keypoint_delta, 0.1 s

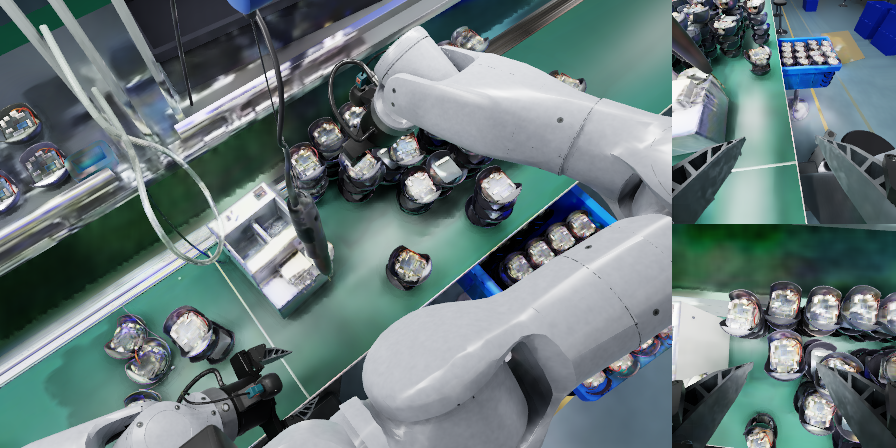R 48 650 433, -20 95 23, 74 -1 68, 72. L -67 734 50, 59 71 38, 54 0 -84, 81. Camera 841, -1 92 40, 100 1 0

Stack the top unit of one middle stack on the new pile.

R492525510495499496501501503 L500500500503500496498500504
